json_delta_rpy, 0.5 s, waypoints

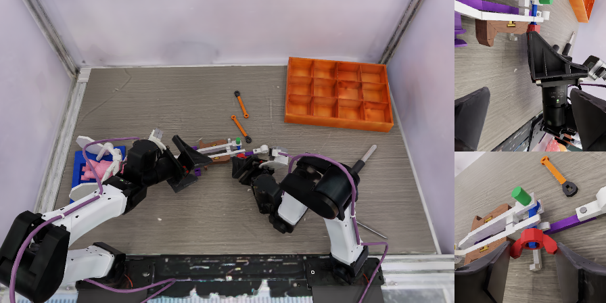R 324 -46 45, 96 23 -15, 10 -80 -59, 50. L 264 78 117, 57 -65 -50, 19 -49 85, 89. Camera -162 -9 962, 49 1 -87, -1 -100 -2

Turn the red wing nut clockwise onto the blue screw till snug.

{"right": {"position": {"x": -2.0, "y": 0.0, "z": 0.0}, "rotation": {"roll": 0.8, "pitch": 0.1, "yaw": 0.6}, "grip": 0.10}, "left": {"position": {"x": -0.7, "y": -0.1, "z": -0.3}, "rotation": {"roll": 0.0, "pitch": 0.2, "yaw": -0.3}, "grip": 1.00}}
